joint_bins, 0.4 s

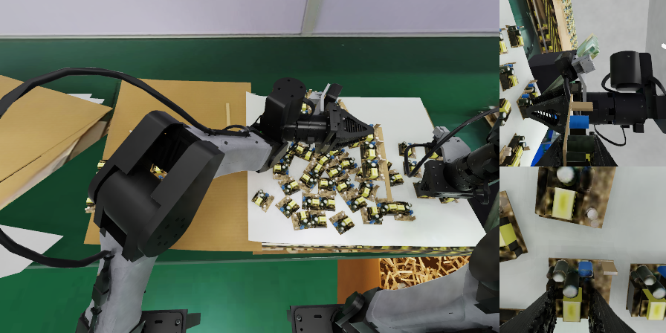R joints -43 99 72 -57 -5 -38, 254 -423 28, 12 -1 -99, -8 -100 0, 23. L joints -41 128 81 44 54 -79, 339 -263 130, -9 -100 -2, -15 -1 99, 16. Camera 45 -18 523, 49 -2 -87, -3 -100 1

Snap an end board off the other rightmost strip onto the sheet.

128 129 126 130 128 128 0 128 129 130 126 130 128 0
